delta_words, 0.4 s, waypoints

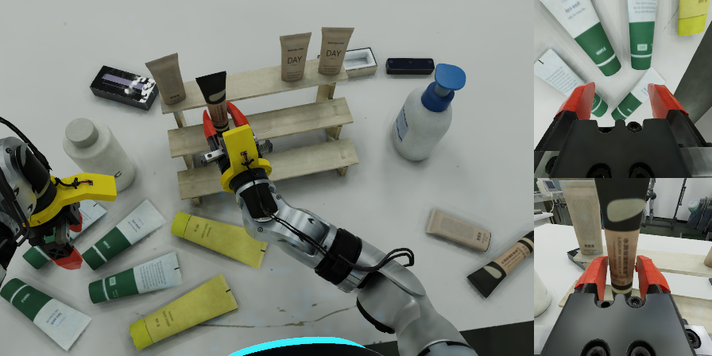R -69 491 325, -39 2 92, 92 -1 39, 28. L -261 548 150, 7 97 -24, 30 -25 -92, 56. Camera 639, 0 91 41, 100 0 0

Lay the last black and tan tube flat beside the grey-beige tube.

R right 1 up 2 tipleft 1 close 11 L right 1 away 1 tipaway 0 close 1
